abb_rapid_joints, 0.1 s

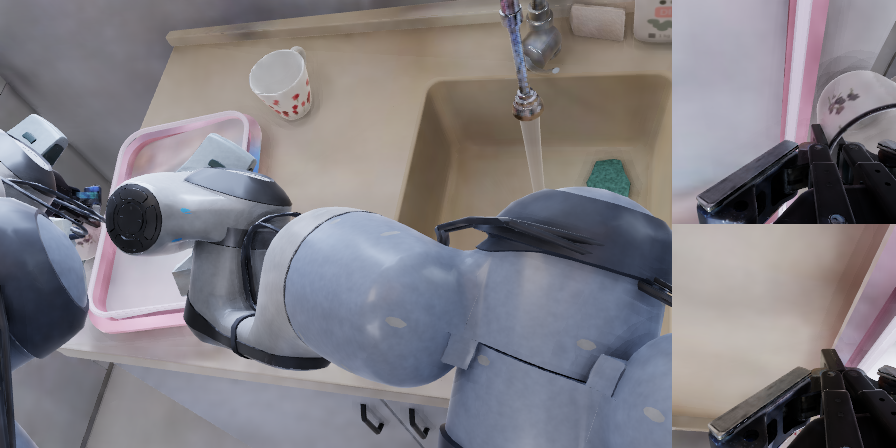R joints 64 64 -27 -63 -10 142 68, 632 270 57, 56 -7 -82, 10 99 -1, 0. L joints 3 38 18 -99 -28 147 45, 689 525 67, 24 -1 -97, 12 99 2, 8. Camera 7 -13 856, 55 17 -81, -16 -94 -31
T_ROB_R: MoveAbsJ [64.3,64.4,-27.2,-62.6,-9.9,141.6,68.1], vmax, fine, tool0;
T_ROB_R: g_MoveTo 0.0;
T_ROB_L: MoveAbsJ [2.5,38.3,17.7,-98.8,-28.1,146.6,44.6], vmax, fine, tool0;
T_ROB_L: g_MoveTo 7.9;

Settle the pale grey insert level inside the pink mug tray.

T_ROB_R: MoveAbsJ [64.1,66.8,-27.9,-58.1,-10.1,139.8,69.0], vmax, fine, tool0;
T_ROB_L: MoveAbsJ [2.4,37.9,17.0,-100.2,-28.8,149.2,45.4], vmax, fine, tool0;
T_ROB_L: g_MoveTo 0.3;
